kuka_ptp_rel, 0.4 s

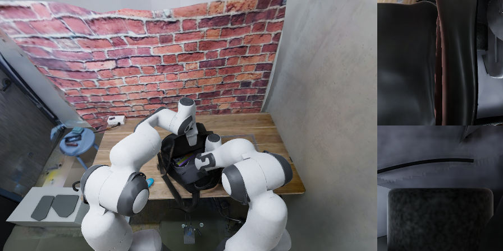R joints 14 15 -2 -139 0 154 41, 481 -143 118, 0 0 -100, 28 -96 0, 70. L joints 14 12 -42 -109 11 119 87, 551 0 341, 5 2 -100, -96 -27 -6, 7. Camera -71 -5 1165, 65 0 -76, -4 -100 -3

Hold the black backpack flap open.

R: PTP_REL {A1 -0.06, A2 1.06, A3 0.07, A4 0.36, A5 0.42, A6 0.43, A7 0.13}
R: GRIP(78.0)
L: PTP_REL {A1 0.03, A2 0.11, A3 -0.08, A4 -0.17, A5 0.00, A6 0.15, A7 -0.19}
L: GRIP(4.0)
